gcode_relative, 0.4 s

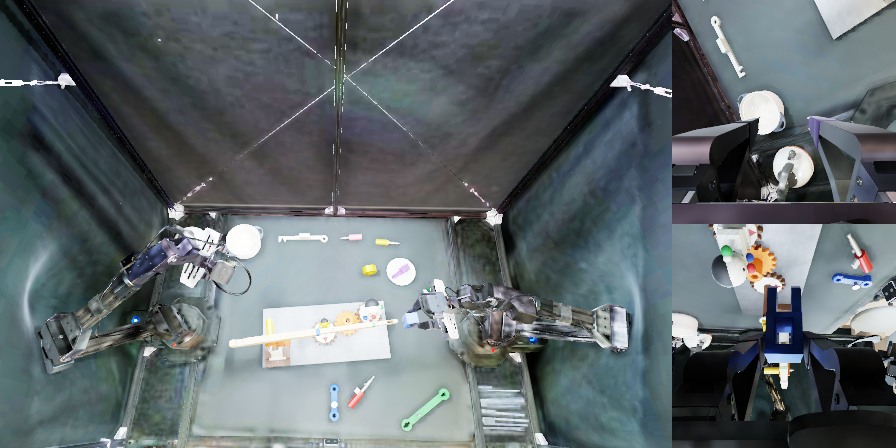R -4 -210 238, -11 72 -68, -99 -15 0, 28. L 138 318 268, 24 -26 -94, -85 41 -33, 43. Camera -232 12 1256, 45 -1 -90, 1 -100 2

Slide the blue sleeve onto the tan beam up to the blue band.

T1 G91 G1 X-0.1 Y8.4 Z-1.8 A0.1 B0.0 C0.4 S23.6
T2 G91 G1 X0.0 Y0.0 Z0.6 A0.0 B0.0 C0.0 S44.4
